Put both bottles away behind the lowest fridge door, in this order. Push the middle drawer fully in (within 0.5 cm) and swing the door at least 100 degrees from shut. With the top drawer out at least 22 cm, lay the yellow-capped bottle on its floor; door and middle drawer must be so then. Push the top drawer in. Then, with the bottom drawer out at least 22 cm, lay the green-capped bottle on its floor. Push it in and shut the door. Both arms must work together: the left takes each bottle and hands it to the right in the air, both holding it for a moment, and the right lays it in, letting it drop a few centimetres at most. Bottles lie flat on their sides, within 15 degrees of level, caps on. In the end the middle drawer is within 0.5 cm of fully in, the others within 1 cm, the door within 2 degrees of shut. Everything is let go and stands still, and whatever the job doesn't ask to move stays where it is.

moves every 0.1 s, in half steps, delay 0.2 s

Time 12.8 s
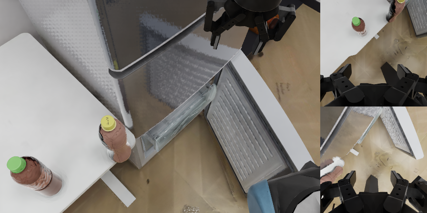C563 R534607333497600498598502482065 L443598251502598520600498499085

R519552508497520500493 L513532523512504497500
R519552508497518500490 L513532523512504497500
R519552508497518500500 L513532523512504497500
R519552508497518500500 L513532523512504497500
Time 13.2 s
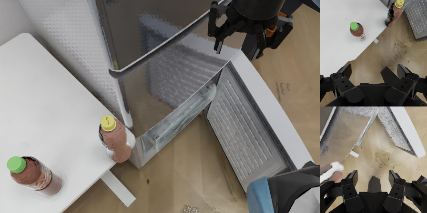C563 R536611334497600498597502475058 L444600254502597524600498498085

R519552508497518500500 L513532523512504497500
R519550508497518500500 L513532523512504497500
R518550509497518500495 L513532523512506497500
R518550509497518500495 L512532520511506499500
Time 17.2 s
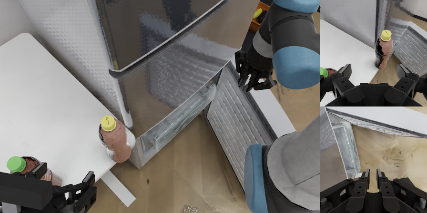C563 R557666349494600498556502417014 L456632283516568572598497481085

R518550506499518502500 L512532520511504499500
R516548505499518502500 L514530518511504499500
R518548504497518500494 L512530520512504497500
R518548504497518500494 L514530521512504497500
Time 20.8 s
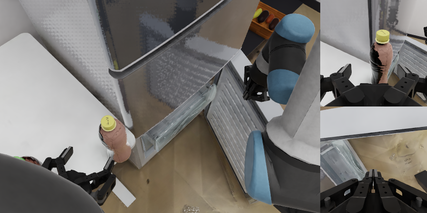C563 R566691355492600499525501403002 L462647295522547585597500474085

R500502497
hold
hold
hold
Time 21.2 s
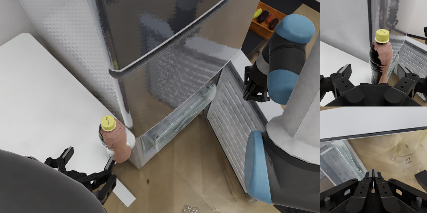C563 R567691355492600499524501403002 L462647295522547585597500475085

hold
R504510501 L512504501
R508520503 L522508505
R512530507 L530512511
R516538512 L533516516
R519540515 L530518524
R520542516 L525520530
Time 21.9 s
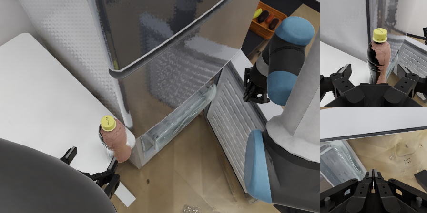C563 R567694355491600498524500403002 L464649296522547585597500474085

R520544516 L521522535
R519544518 L517522539
R519544518 L516522541
R521544519 L514522544
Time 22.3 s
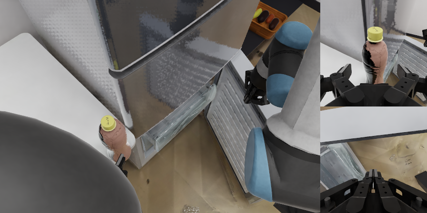C563 R569699356491600498524500403002 L467651299522547585597500474085

R522544517 L514522544
R522544517 L511522544
R520544516 L511522541
R520544516 L509520540
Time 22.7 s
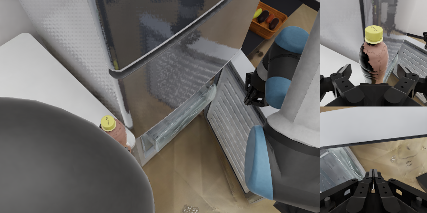C563 R571704357491600498524500403002 L469653304522547585597500474085

R519544515 L510518536
R519544515 L510516533
R517546514 L508516529
R519546512 L506514528
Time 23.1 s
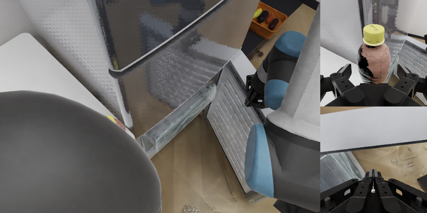C563 R573709359491600498524500403002 L470656308522547585597500474085

R517546511 L505510522
R517546511 L503508515
R517548511 L503504510500500500460
R517548511 L501502506500500500460
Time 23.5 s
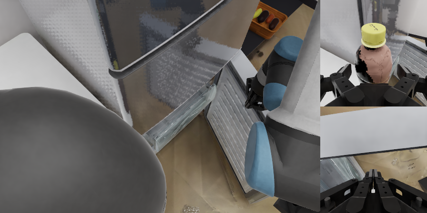C563 R575715360491600498524500403002 L471658311522547585597500474085

R515548510 L502500504500500500460
R515548510 L500500503500500500460
R520536510 L500500503500500500460
R523526513 L500500503500500500460
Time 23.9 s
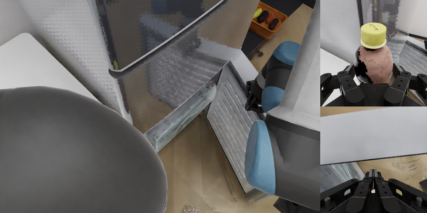C563 R577721360491600498524500403002 L471658312522547585597500474062

R524516511 L500488500500500500460
R524508511500502500499 L500478500500500500460
R523504510 L500466497
R523502510 L501456496
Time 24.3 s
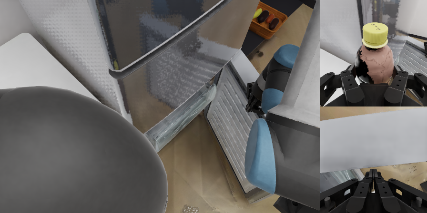C563 R579724361491600498524500403002 L471658312522547585597500474061

R528502509 L503458487500500497490
R534500512501504498499 L505464478499498494490
R541500512 L506480469499498492490
R547498514501506498499 L508492463497496490490
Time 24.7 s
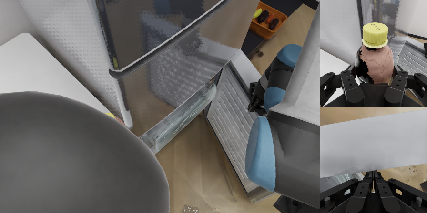C563 R581724361491600497523500403002 L471654311523548585597500475061

R549498516501508498499 L509502459496496489490
R550498517501508498499 L511506457496496489490
R552498518501508498499 L512512459494494485490
R552498518501508498499 L514516460494494482490
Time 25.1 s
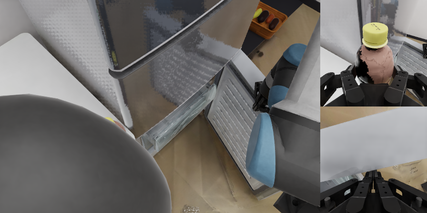C563 R586725362491600498521500402002 L472653307523548584597496476061

R552498521501508498499 L517520465490490474490
R552498521501506498499 L519524472484486465490
R553498524501506498499 L523528477481484457490
R553496524501506498499 L525530481477480451490
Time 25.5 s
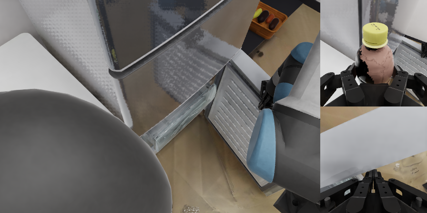C563 R592725364491600498517500401002 L474656302525550583597486480061

R551496525501508498499 L528532484475480447490
R551496525501508498499 L530534485474478446490
R550496527501508498499 L530536488475480447490
R550496530501508498499 L530536491477480451490
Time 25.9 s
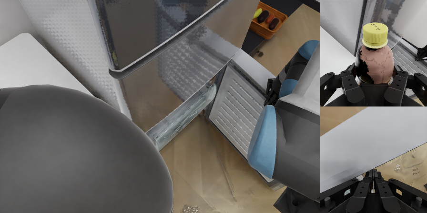C563 R597725366491600498514499401002 L477660300528552580593465490061

R550496530501506498499 L532536495479482455490
R549498531501506498499 L532534498481484460490
R549498531501506498499 L533534500484486462490
R548498533501508498499 L532534502484486465490
